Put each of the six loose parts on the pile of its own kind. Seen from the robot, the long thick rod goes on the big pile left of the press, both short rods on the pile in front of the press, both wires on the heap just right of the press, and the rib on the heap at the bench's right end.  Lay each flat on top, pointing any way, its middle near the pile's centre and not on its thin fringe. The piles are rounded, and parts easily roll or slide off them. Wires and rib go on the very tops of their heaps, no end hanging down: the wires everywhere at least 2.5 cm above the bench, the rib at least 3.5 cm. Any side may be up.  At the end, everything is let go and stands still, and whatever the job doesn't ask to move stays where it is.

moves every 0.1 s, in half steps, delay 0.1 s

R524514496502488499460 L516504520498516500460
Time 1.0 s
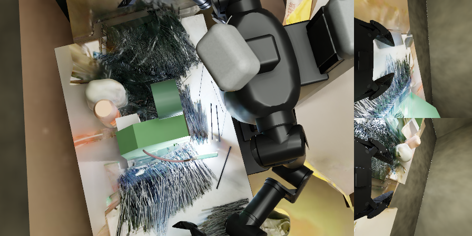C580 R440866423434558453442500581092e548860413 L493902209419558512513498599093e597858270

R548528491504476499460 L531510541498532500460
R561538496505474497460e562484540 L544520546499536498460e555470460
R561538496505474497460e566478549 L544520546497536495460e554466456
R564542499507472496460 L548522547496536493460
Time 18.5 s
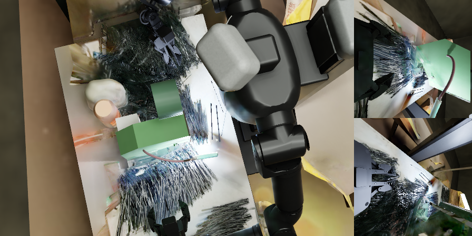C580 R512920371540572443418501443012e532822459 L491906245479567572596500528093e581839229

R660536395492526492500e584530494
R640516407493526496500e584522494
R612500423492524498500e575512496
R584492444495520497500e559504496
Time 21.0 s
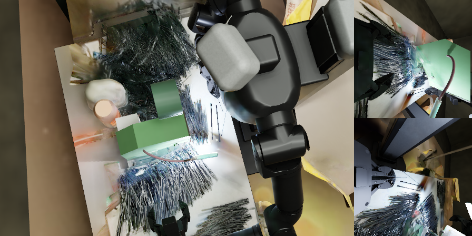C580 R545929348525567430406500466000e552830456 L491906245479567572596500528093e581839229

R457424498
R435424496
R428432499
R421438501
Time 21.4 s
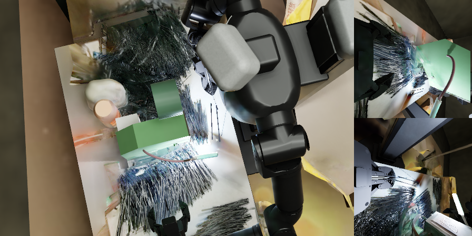C580 R535916348526567430406502467000e547824460 L491906245479567572596500528093e581839229

R420438499
R449460498
R478482497
R499496498
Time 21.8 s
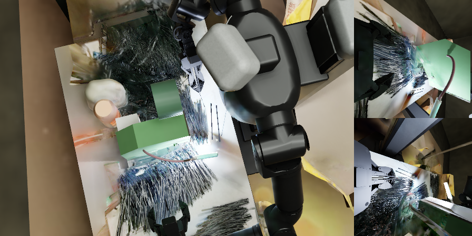C580 R525908348525567430406500467000e543822461 L491906245479567572596500528093e581839229

R500496498
R500496498
R500496498
R499496498
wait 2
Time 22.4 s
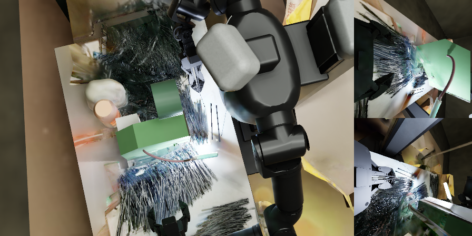C580 R525908348525567430406500467000e542823460 L491906245479567572596500528093e581839229

hold
R479508503502502500500e497506497
R424528508504510501500e487524486
R359546513505520503500e474544471
R316546512503528503500e460554461
R307528506500528502500e451552455
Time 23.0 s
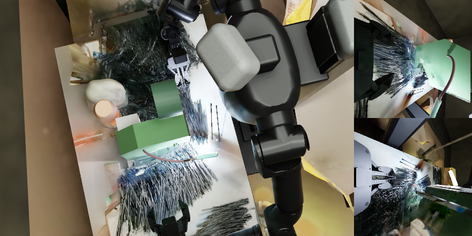C580 R501914350516568429402500478000e538828456 L491906245479567572596500528093e581839229

R331512501498524501500e451542457
R387502499496516501500e464526471
R455500499498506500500e483510487
R494504499
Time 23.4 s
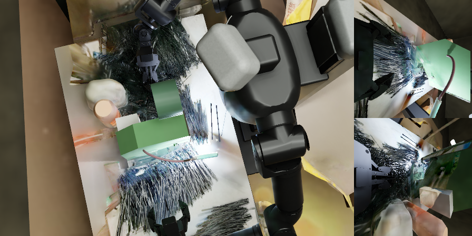C580 R477915350507567426401499490000e531835450 L491906245479567572596500528093e581839229

R504504499
R504504501
R504504501
R502504500
R502504500
hold
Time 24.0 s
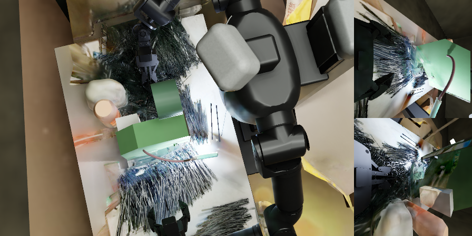C580 R477915350508567426401500490000e531835450 L491906245479567572596500528093e581839229

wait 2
R500514498
R501526496
R503524497
R500516498
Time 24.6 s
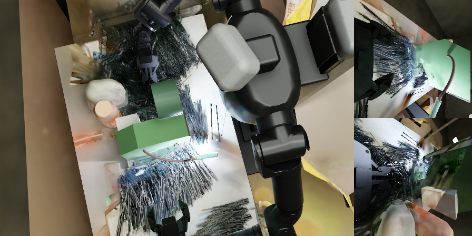C580 R478919349508567426401500490000e531837449 L491906244479567572596500528093e581839229

R498506500500500500514
R498502500500500500513
R498498500500500500510
R500500500
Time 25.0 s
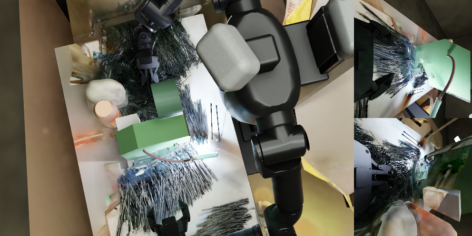C580 R478920349508567426401500490011e531837448 L491906244479567572596500528093e581839229

hold
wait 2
R502478499
R505458497
R527440484
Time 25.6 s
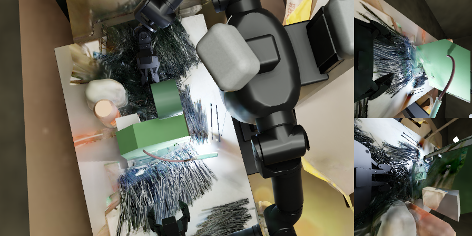C580 R479917349508567426401501490011e531835450 L491906244479567572596500528093e581839229

R552436474
R574432467
R576434467
R544460480
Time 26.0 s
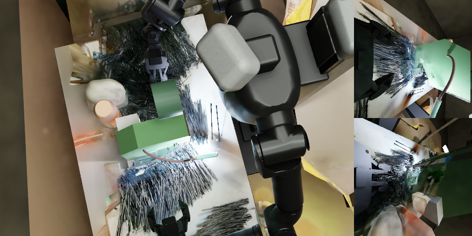C580 R491904343507568427400501490011e533830455 L491906244479567572596500528093e581839229

R515486491
hold
hold
hold
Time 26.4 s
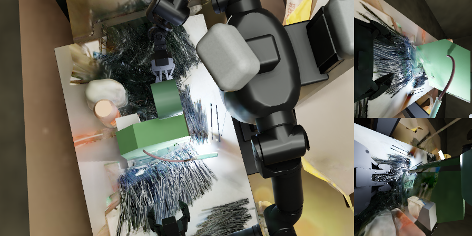C580 R493902342508567426401501490011e536830455 L491906244479567572596500528093e581839229

hold
R514518495e507506496
R560560476502506499500e529528484
R630602448503510495500e555550470
R690610423502508492500e576558459
R714584411498504493500e584554453
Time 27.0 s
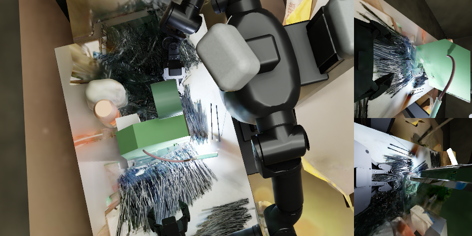C580 R511919333502569428400498496011e543836451 L491906244479567572596500528093e581839229

R694544414495502497500e575540457
R634516440e550524471
R562504474e522510487
R514502495
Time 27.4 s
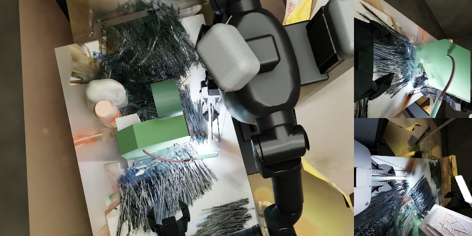C580 R538924321502567426400500497011e554842445 L491906244479567572596500528093e581839229

hold
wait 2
R504516501
R504530501
R504530501
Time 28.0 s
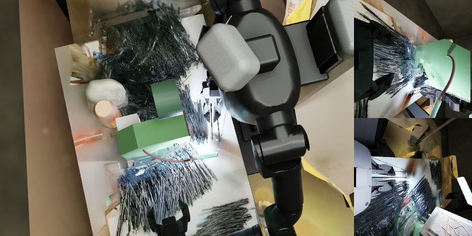C580 R539928322502567426400500497011e555843444 L491906244479567572596500528093e581839229

R500522498
R500510498498500500488
R500504500500500500488
R500504502502500500493
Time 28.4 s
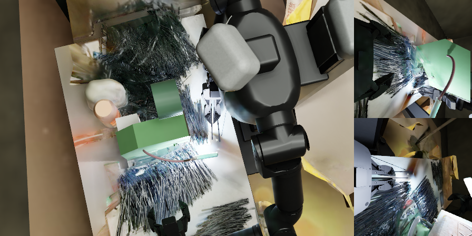C580 R539930321502567425400500497003e555844443 L491906244479567572596500528093e581839229

R500504502
R499504504
R499504504
R500492502
R500480502
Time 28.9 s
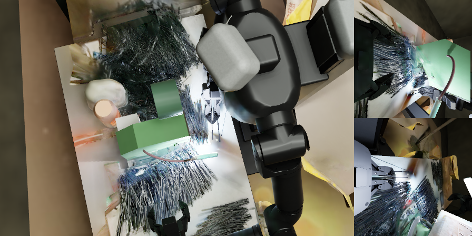C580 R539930321502567426400500497003e554843444 L491906244479567572596500528093e581839229

R469450507
R438422507
R446442501
R479474495
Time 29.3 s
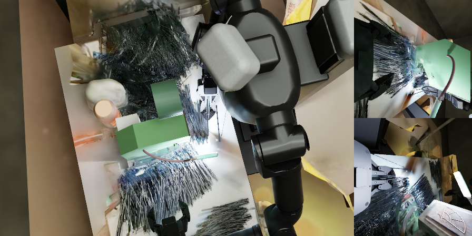C580 R531920323501568426400499498003e552841446 L491906244479567572596500528093e581839229

R502496499
R502496499
R503496497
R503496497
R503496497
R502496499
R500496498
hold
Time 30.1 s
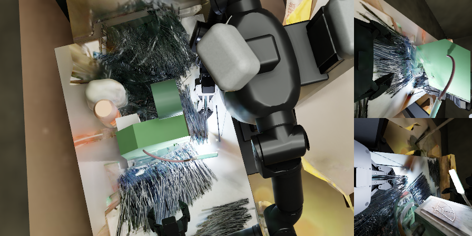C580 R531920323502567426400500497003e551841446 L491906244479567572596500528093e581839229

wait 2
R494504501498496500497e492502498
R475510502498488500497e472506495
R448522510501478502497e450510492
R426520515501474504497e437510489
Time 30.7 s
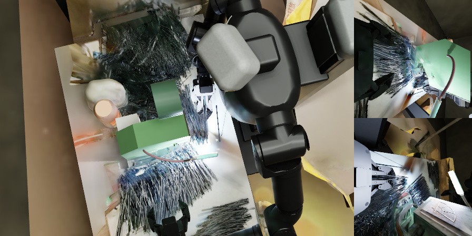C580 R529921323510566426401501487003e547841446 L491906244479567572596500528093e581839229

R423516518501476502497e441506489
R440512518503486503497e459504492
R467506508e482500498
R493502502
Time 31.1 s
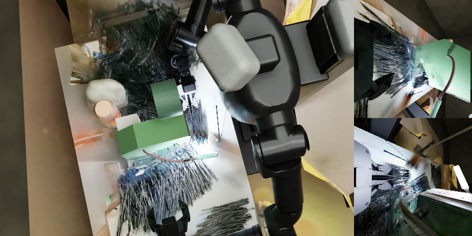C580 R518922325518567428403500476003e538843444 L491906244479567572596500528093e581839229

hold
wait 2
R502514500
R500526500
R500526500
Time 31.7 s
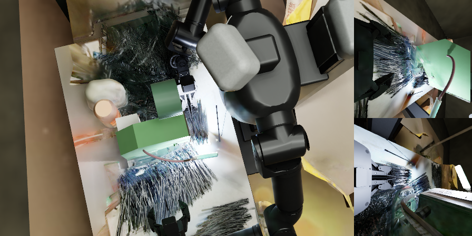C580 R518925326518567428403500476003e538843444 L491906244479567572596500528093e581839229

R498518500
R499508498500498500514
R499502498500500500511
R499500498500500502508
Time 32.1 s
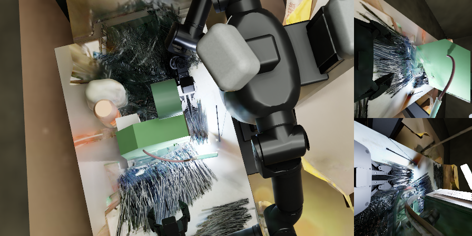C580 R518927326518567428403500476010e538844443 L491906244479567572596500528093e581839229

hold
hold
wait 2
R502484499
R502468500
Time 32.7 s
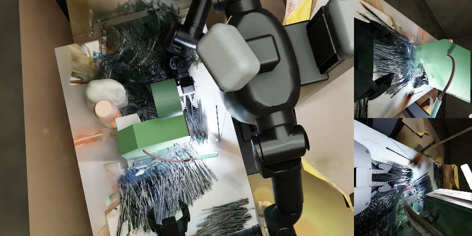C580 R518927326518567428403500475012e538843443 L491906244479567572596500528093e581839229

R513456497
R524454494
R522470495
R506490499
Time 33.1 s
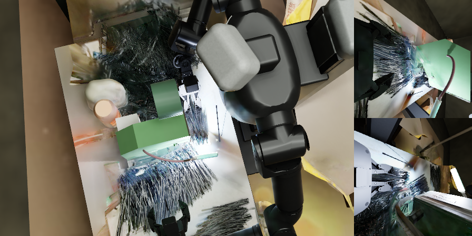C580 R522919324518567428403500475012e539842445 L491906244479567572596500528093e581839229

R497502503
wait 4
R528514495500506500500e521504497
R592536477500518500500e572512491
R657538465499526496500e615512483
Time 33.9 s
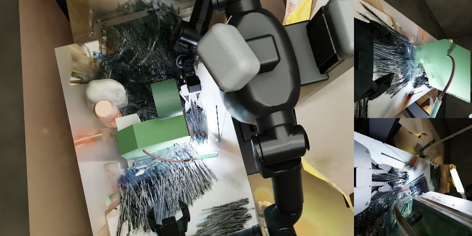C580 R526923323510568427402496483012e545842445 L491906244479567572596500528093e581839229

R652518469498520491500e604502487
R581502487500508492500e551498494
R517498496
R499496496
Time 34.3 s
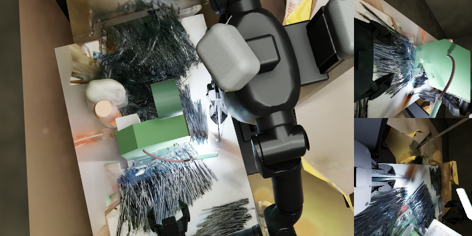C580 R545925320507568427400500491012e558843443 L491906244479567572596500528093e581839229

R499496496
R499496496
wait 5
R502514500
R502530499498500501500
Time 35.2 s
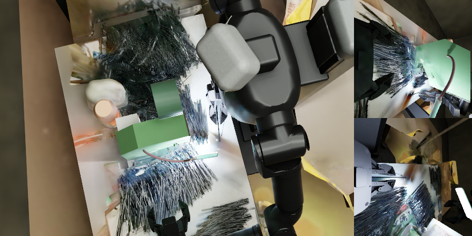C580 R545925319507567426400500491012e558843442 L491906244479567572596500528093e581839229

R503534503
R503528505
R502514500500500498487
R502506500500500500487
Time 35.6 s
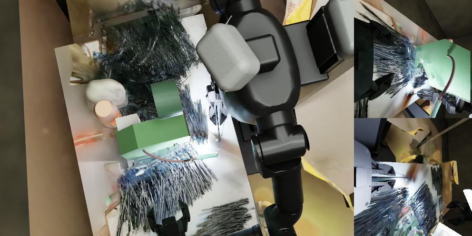C580 R545930319506566425400500491007e558844441 L491906244479567572596500528093e581839229

R501504502502500500493
R503504503
R503504503
R503504503
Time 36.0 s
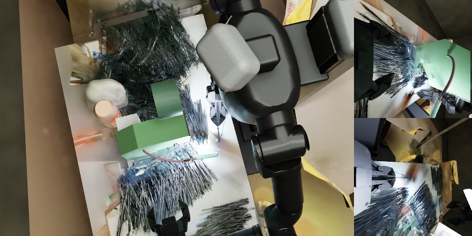C580 R545930319506567426400499491003e558845441 L491906244479567572596500528093e581839229

R503492503
R501480502
R471448509
R441424514
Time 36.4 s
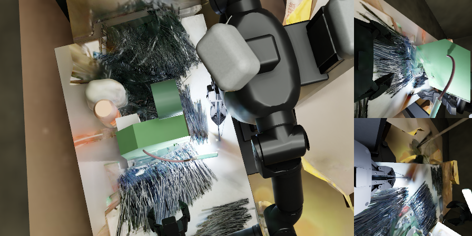C580 R545926320508568427400501491003e557844443 L491906244479567572596500528093e581839229

R447446507
R478480499
hold
hold
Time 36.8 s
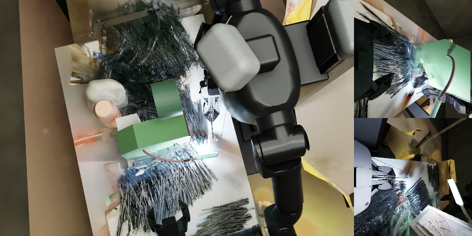C580 R538919321506567426400499491003e552842445 L491906244479567572596500528093e581839229

R483506504500494500498e481502502
R438516518500480498498e436504501
R385516531500474502498e401502500
R375508531501482506498e414498499
R428502515502492507498e457498498
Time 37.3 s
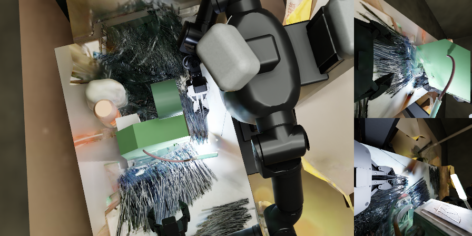C580 R522922326518567428403501477003e543842445 L491906244479567572596500528093e581839229

R481498502
hold
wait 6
R500512500
R500524498
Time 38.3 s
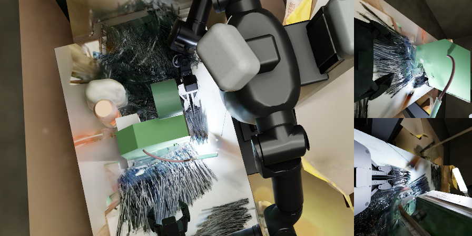C580 R520922326518567428403499475003e539842445 L491906244479567572596500528093e581839229

R500526500
R498520500
R496510499498502500514
R498504500498502500511
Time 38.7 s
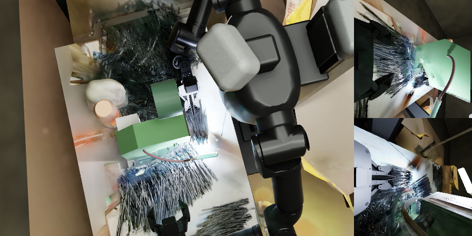C580 R520926326518567428403500475004e539843444 L491906244479567572596500528093e581839229

R498502501500502500508
hold
hold
hold
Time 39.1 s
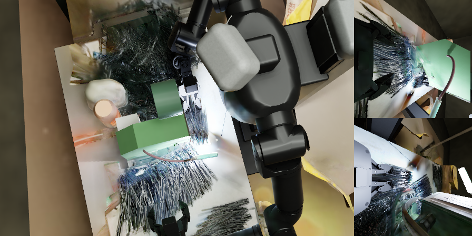C580 R520926326518567428403500476012e539843444 L491906244479567572596500528093e581839229

hold
R498486500
R498474500
R507464498
R516462500
R513476499
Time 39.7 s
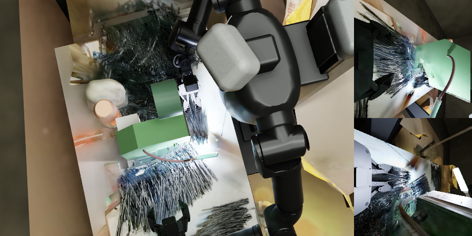C580 R522920326518567428403500476012e539842445 L491906244479567572596500528093e581839229

R504492499
hold
hold
R507502498e509502498
R525510490498508500500e532506496
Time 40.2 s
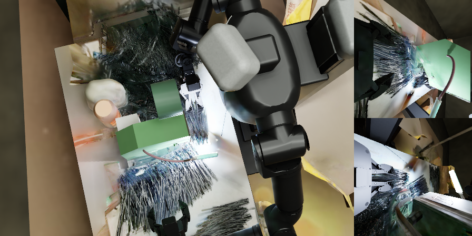C580 R522920326517567428403500476012e543841446 L491906244479567572596500528093e581839229

R553516478494518499500e568510492
R578520476495526497500e599506490
R593522484495532495500e621496487
R597518493497536495500e629482485
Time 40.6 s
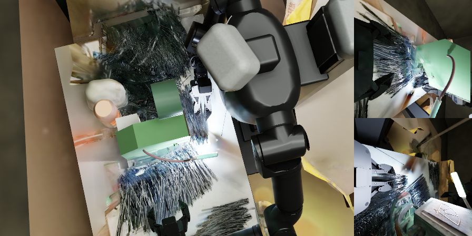C580 R534923321503564423400498494012e558841444 L491906244479567572596500528093e581839229

R594516505503536495500e628468484
R583508512505532495500e613460483
R566502514505526495500e588460487
R544502513505516495500e554472491
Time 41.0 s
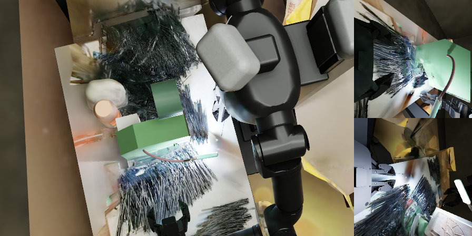C580 R549925323486566426402499518012e578836441 L491906244479567572596500528093e581839229

R519502507502506499500e522488495
hold
hold
hold
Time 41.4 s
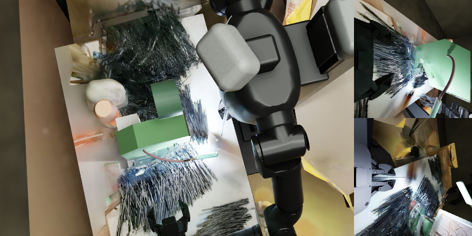C580 R551925324485567428402500520012e583834440 L491906244479567572596500528093e581839229

hold
R500514498
R502530499
R502530500
R502522499
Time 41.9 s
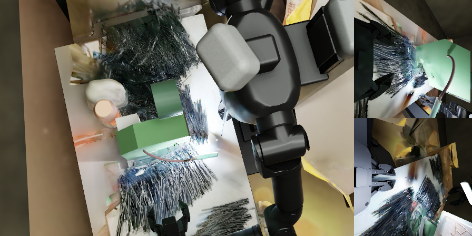C580 R551929324485567428402499520012e583835439 L491906244479567572596500528093e581839229

R501510496498500500487
R502504499499500498487
R501504502500500498493
hold
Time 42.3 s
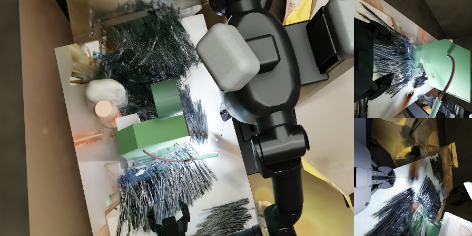C580 R551930323485566427402500521000e582836439 L491906244479567572596500528093e581839229

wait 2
R500492502
R500480502
R480446507
R458418510
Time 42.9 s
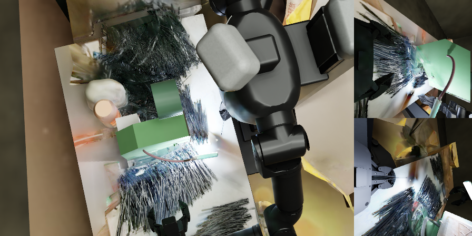C580 R551926325486568428402501520000e582835440 L491906244479567572596500528093e581839229

R464440503
R488476497
R504498499
R502496499
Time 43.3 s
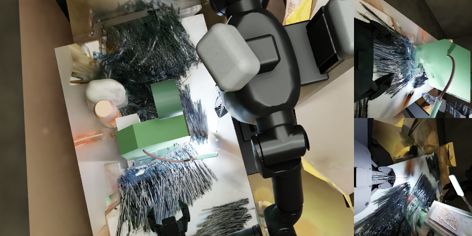C580 R546919325485567427402500521000e582832443 L491906244479567572596500528093e581839229

R502496499
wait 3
R499500498500498500500e493504502
R493502494498494500500e478510505
R483504492494488501500e456520510
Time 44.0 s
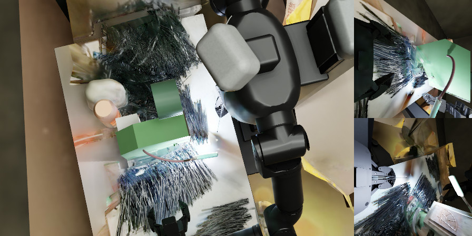C580 R546919325487567427402501519000e578833444 L491906244479567572596500528093e581839229

R473510493494482501500e435526515
R461518501496478501500e414528516
R445516505496478501500e397524518
R428516517498476501500e386516519
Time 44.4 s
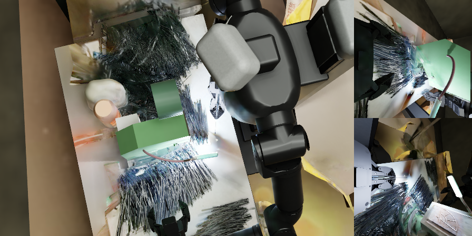C580 R540921324498563422400503505000e563837447 L491906244479567572596500528093e581839229

R409512527500476502500e378504519
R389508541503480503500e376490519
R373500549505484503500e380474518
R359488556507488506500e388462518
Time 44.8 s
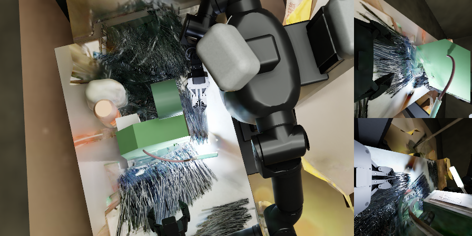C580 R521921331511563423401505490000e541835451 L491906244479567572596500528093e581839229

R349474560507494506500e399450516
R352462558507498506500e414444516
R359454556506500508500e431444514
R373448549504502507500e447446514
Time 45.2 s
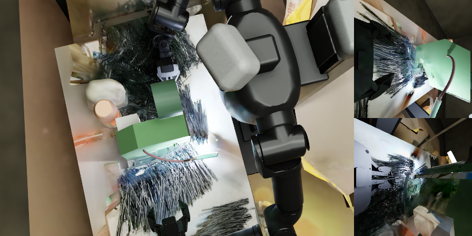C580 R493914343511566426401503487000e523826454 L491906244479567572596500528093e581839229

R392450543503504505500e460452511
R420458534e473464508
R452476521501502502500e486478505
R479492509e495490503
